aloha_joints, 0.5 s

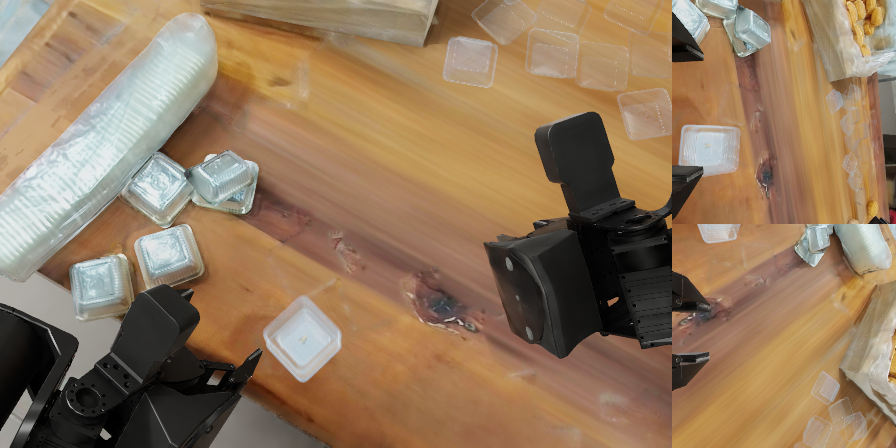R joints -48 -61 33 -109 -138 77 -61, 437 -226 221, 42 27 -87, 45 -89 -6, 32. L joints -12 33 -14 -142 109 82 67, 350 69 164, 61 -45 -65, -61 -79 -3, 84. Camera 135 -57 1094, 33 2 -94, 5 -100 0
[-0.213, 0.568, -0.248, -2.477, 1.904, 1.426, 1.171, 0.81, -0.845, -1.061, 0.572, -1.910, -2.415, 1.350, -1.068, 0.31]

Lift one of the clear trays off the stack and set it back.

[-0.430, 0.671, -0.539, -2.374, 2.036, 1.322, 1.190, 0.80, -1.129, -1.027, 1.019, -1.950, -2.827, 1.263, -1.342, 0.31]
